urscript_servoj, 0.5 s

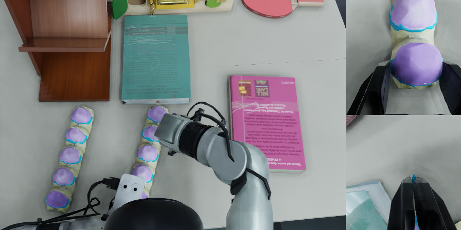R joints -108 -22 113 25 -82 -62 14, 365 -93 30, 43 -28 -86, -78 37 -51, 3. L joints -39 42 -66 -42 -91 23 82, 214 33 13, 62 -19 -76, -30 -96 -1, 45. Camera 17 -2 854, 42 -5 -91, -3 -100 5
servoj([-1.8926, -0.3892, 1.9718, 0.4379, -1.4299, -1.0842, 0.2383]) # right
rq_move(245) # right
servoj([-0.6858, 0.7330, -1.1577, -0.7323, -1.5800, 0.3933, 1.4333]) # left
rq_move(114) # left

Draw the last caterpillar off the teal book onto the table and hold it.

servoj([-1.8851, -0.3104, 1.9860, 0.5505, -1.4688, -1.0933, 0.1712]) # right
rq_move(255) # right
servoj([-0.6858, 0.7351, -1.1636, -0.7278, -1.5891, 0.3925, 1.4333]) # left
rq_move(132) # left
